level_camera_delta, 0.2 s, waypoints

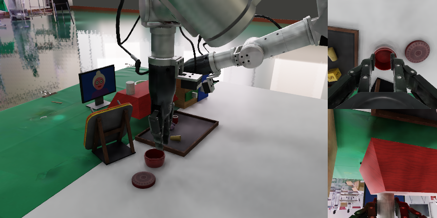R -35 350 1089, -87 35 35, -37 0 -93, 31. L -7 427 734, -1 100 1, -42 0 -91, 30. Camera 501, 0 40 91, 100 0 0

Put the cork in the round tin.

R521498482500499500469 L500500500500500500499
